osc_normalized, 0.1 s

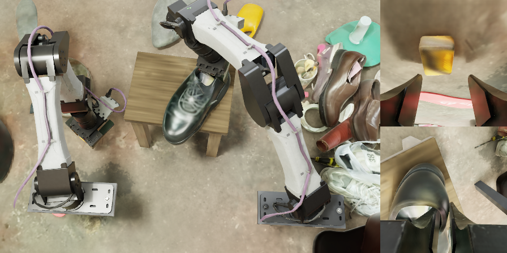R 329 -77 331, 10 -45 -89, -42 -83 37, 13. L 225 340 38, -3 0 -100, -62 -79 2, 67. Camera -115 -15 1292, 30 2 -95, 5 -100 0

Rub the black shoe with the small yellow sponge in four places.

[0.000, 0.000, 0.000, 0.004, -0.003, 0.000, 1.00, -0.001, 0.000, -0.007, 0.000, 0.000, 0.000, -0.53]
